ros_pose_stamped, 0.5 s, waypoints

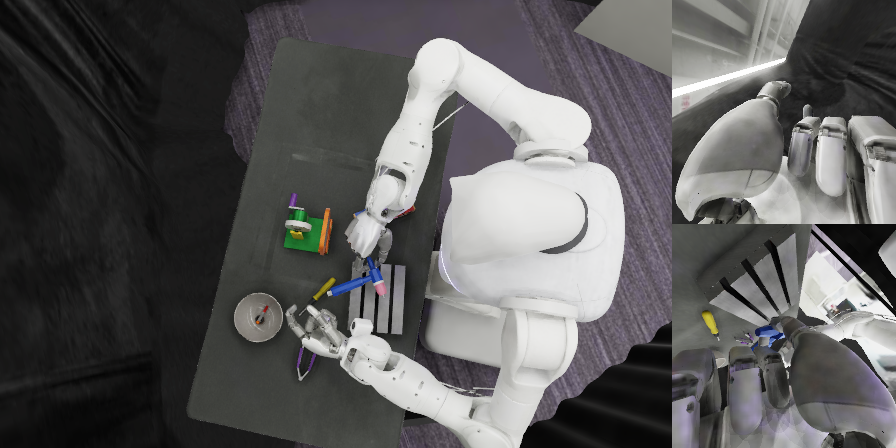R 320 80 130, -23 47 -85, -89 -45 0, 13, tips -46 -78 195, -46 -99 193, -28 -72 101, -7 -73 95, 13 -82 86. L 476 217 239, 47 -74 49, 77 7 -63, 37, tips -50 67 196, -48 114 196, -26 75 101, -7 77 96, 12 80 85. Camera 393 244 1402, 3 -20 -98, -99 -14 0
right_pose: {position: {x: 0.3205, y: 0.0801, z: 0.1301}, orientation: {x: -0.818, y: 0.506, z: 0.232, w: 0.144}}
right_gripper: {position: 0.0127}
right_thumb: {thumb_x: -0.0464, thumb_y: -0.0783, thumb_z: 0.1949}
right_index: {index_x: -0.0461, index_y: -0.0994, index_z: 0.1929}
right_middle: {middle_x: -0.0279, middle_y: -0.0719, middle_z: 0.1012}
right_ring: {ring_x: -0.0072, ring_y: -0.0729, ring_z: 0.0950}
right_little: {little_x: 0.0134, little_y: -0.0815, little_z: 0.0863}
left_pose: {position: {x: 0.4757, y: 0.2173, z: 0.2386}, orientation: {x: 0.050, y: 0.504, z: -0.680, w: 0.530}}
left_gripper: {position: 0.0371}
left_thumb: {thumb_x: -0.0498, thumb_y: 0.0672, thumb_z: 0.1964}
left_index: {index_x: -0.0480, index_y: 0.1137, index_z: 0.1963}
left_middle: {middle_x: -0.0258, middle_y: 0.0751, middle_z: 0.1010}
left_ring: {ring_x: -0.0068, ring_y: 0.0775, ring_z: 0.0962}
left_little: {little_x: 0.0125, little_y: 0.0801, little_z: 0.0855}

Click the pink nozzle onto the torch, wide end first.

right_pose: {position: {x: 0.2719, y: 0.0957, z: 0.0891}, orientation: {x: -0.862, y: 0.430, z: 0.242, w: 0.120}}
right_gripper: {position: 0.0000}
right_thumb: {thumb_x: -0.0465, thumb_y: -0.0780, thumb_z: 0.1951}
right_index: {index_x: -0.0458, index_y: -0.0988, index_z: 0.1926}
right_middle: {middle_x: -0.0280, middle_y: -0.0720, middle_z: 0.1012}
left_pose: {position: {x: 0.4756, y: 0.2177, z: 0.2386}, orientation: {x: 0.050, y: 0.504, z: -0.681, w: 0.529}}
left_gripper: {position: 0.0403}
left_thumb: {thumb_x: -0.0496, thumb_y: 0.0677, thumb_z: 0.1963}
left_index: {index_x: -0.0479, index_y: 0.1132, index_z: 0.1962}
left_middle: {middle_x: -0.0258, middle_y: 0.0751, middle_z: 0.1011}
